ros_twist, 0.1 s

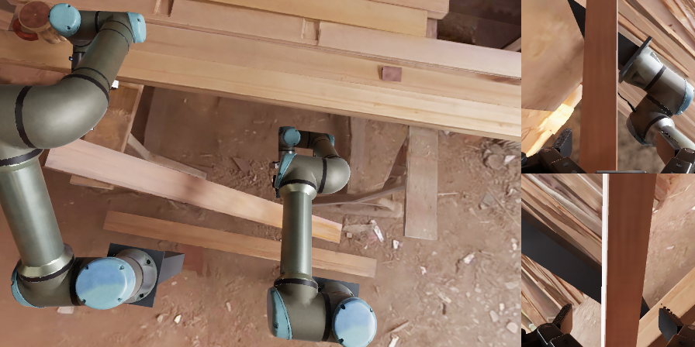R 367 -177 303, -96 -15 -22, 8 62 -78, 88. L 383 503 848, -97 -14 -20, -7 -62 78, 88. Camera 144 22 1863, 20 -4 -98, 16 -98 8

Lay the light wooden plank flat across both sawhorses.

right_twist: {linear: {x: -0.032, y: 0.006, z: -0.011}, angular: {x: 0.01, y: 0.05, z: 0.07}}
right_gripper: {position: 0.088}
left_twist: {linear: {x: -0.021, y: 0.007, z: -0.011}, angular: {x: 0.01, y: 0.05, z: 0.05}}
left_gripper: {position: 0.088}
